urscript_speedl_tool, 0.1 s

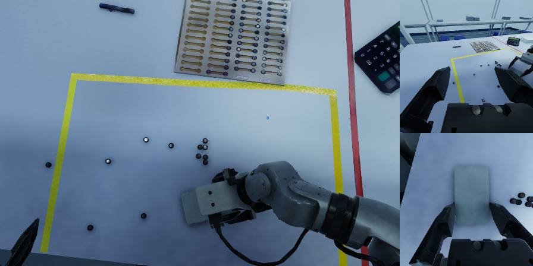R 35 675 37, -44 89 -11, -23 0 97, 62. L -277 498 8, 38 25 89, 92 -3 -39, 80. Camera 691, -1 97 25, 100 1 0

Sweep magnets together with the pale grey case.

speedl(in_tool([0.003, 0.001, -0.002, 0.00, 0.00, 0.00]), a=5) # right
rq_move(188) # right
speedl(in_tool([0.000, 0.000, 0.000, 0.00, 0.00, 0.00]), a=5) # left
rq_move(0) # left
